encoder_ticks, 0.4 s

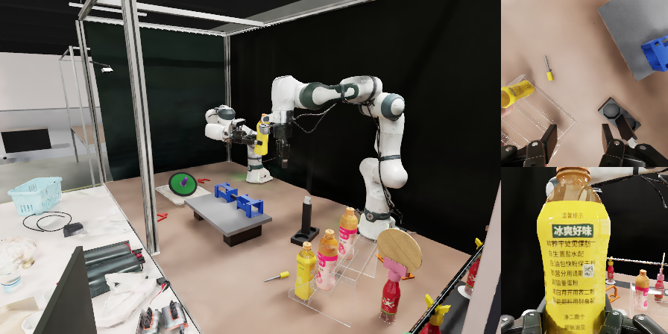R joints -28 58 90 -105 29 136 -93, 378 60 463, -50 86 -13, 86 50 -4, 56. L joints -19 -4 0 -99 2 94 10, 512 372 435, -2 4 -100, -47 -88 -3, 54. Camera 1284 1222 755, -56 -78 -28, -82 58 0
1735,2708,3074,853,2376,3594,988,56,1837,2005,2042,921,2076,3121,2163,54

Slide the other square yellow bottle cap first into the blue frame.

1635,2603,3100,860,2356,3502,1089,17,1869,1985,2091,849,2055,3189,2345,54
